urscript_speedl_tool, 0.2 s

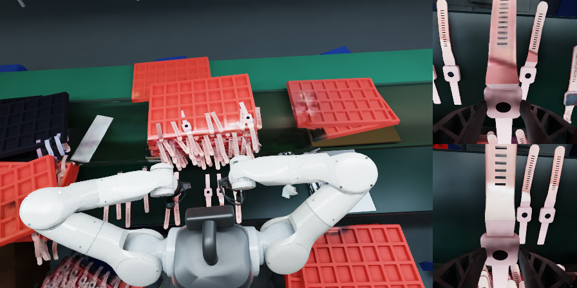R 61 966 392, -3 97 23, -100 -1 -8, 33. L -193 987 372, -2 98 22, -100 0 -10, 33. Camera 1165, -2 86 52, 100 2 0

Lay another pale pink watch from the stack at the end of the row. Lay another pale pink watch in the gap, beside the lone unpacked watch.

speedl(in_tool([0.045, -0.001, 0.257, 0.01, 0.03, 0.05]), a=5) # right
rq_move(186) # right
speedl(in_tool([0.031, -0.020, 0.234, -0.01, -0.02, 0.04]), a=5) # left
rq_move(187) # left
